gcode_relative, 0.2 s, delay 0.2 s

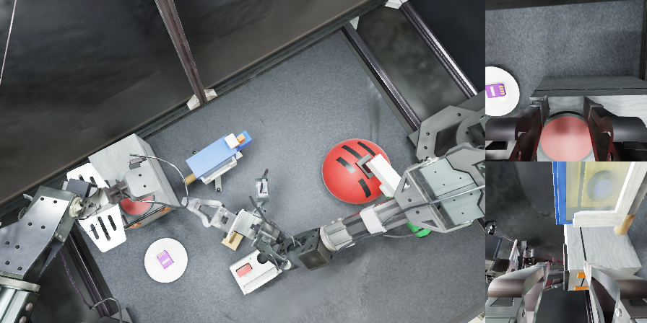R 210 133 116, 86 50 -5, -5 -1 -100, 39. L 273 272 126, 2 12 -99, 100 -6 1, 36. Camera 131 52 753, 15 -8 -99, -51 -86 0

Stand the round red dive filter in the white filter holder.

T1 G91 G1 X-0.5 Y-0.1 Z-0.4 A0.0 B0.0 C0.0 S40.1
T2 G91 G1 X-1.1 Y-0.6 Z0.1 A0.0 B0.0 C-0.3 S36.4
